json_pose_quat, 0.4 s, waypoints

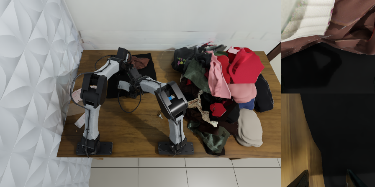R 343 61 38, 14 51 -85, 99 -12 9, 42. L 525 88 58, 49 -5 -87, -14 -99 -2, 98. Camera -130 -20 935, 47 -1 -88, 0 -100 1
{"right": {"position": [0.343, 0.061, 0.038], "rotation": [0.148, -0.712, -0.647, -0.230], "gripper": 0.042}, "left": {"position": [0.525, 0.088, 0.058], "rotation": [0.007, 0.964, -0.072, 0.255], "gripper": 0.098}}

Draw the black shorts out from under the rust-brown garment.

{"right": {"position": [0.342, 0.064, 0.025], "rotation": [0.158, -0.679, -0.678, -0.233], "gripper": 0.041}, "left": {"position": [0.534, 0.086, 0.046], "rotation": [0.007, 0.963, -0.081, 0.257]}}
